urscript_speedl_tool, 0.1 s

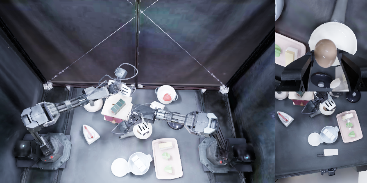R 43 1155 337, 11 98 -15, -44 19 88, 41. L -29 1058 563, 54 66 53, -81 24 53, 66. Camera 1242, 2 89 45, 100 -2 0

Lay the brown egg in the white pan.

speedl(in_tool([-0.050, 0.032, 0.072, 0.08, -0.09, -0.09]), a=5) # right
rq_move(255) # right
speedl(in_tool([0.000, 0.000, 0.000, 0.00, 0.00, 0.00]), a=5) # left
rq_move(0) # left
